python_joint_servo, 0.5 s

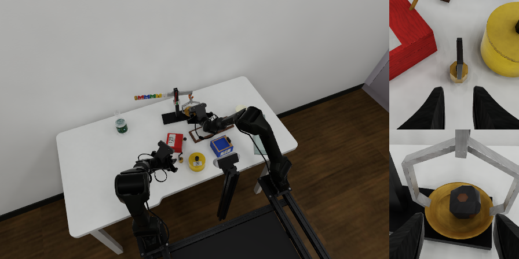R joints 33 126 -69 55 -34 -35, 505 -115 75, 87 0 -49, -1 -100 -1, 50. L joints -16 92 -32 85 -30 -49, 276 100 98, 33 -64 -69, -89 -45 -1, 21. Camera -316 243 1181, 53 -23 -81, -40 -92 0
right.servo_j([0.573, 2.195, -1.198, 0.963, -0.588, -0.606])
right.gripper.move(0.050)
left.servo_j([-0.271, 1.600, -0.564, 1.482, -0.530, -0.851])
left.gripper.move(0.021)

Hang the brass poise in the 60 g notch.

right.servo_j([0.572, 2.204, -1.214, 0.960, -0.607, -0.611])
left.gripper.move(0.020)
